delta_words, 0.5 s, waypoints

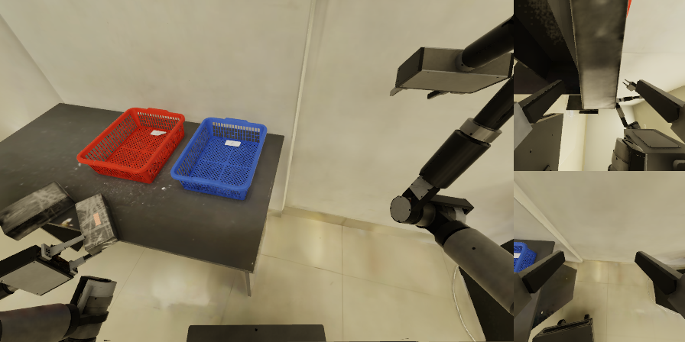R 390 285 514, 11 74 66, 98 0 -17, 82. L -484 623 264, 81 1 59, 1 -100 1, 82. Base. Camera 1369, 0 75 67, 100 0 0

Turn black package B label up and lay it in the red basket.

R right 0 tipaway 0 open 1 L right 18 up 1 away 10 tipaway 0 close 40 B500500500
